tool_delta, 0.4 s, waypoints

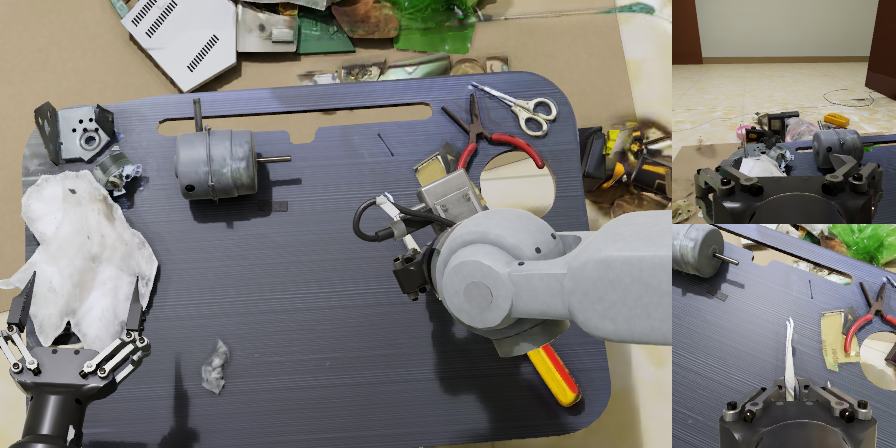R 84 1085 271, -14 95 29, 89 -1 45, 11. L -237 1023 233, 6 30 95, 100 -3 -6, 97. Camera 1137, 0 96 27, 100 0 0

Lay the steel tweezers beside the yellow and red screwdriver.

R446499490502500494489
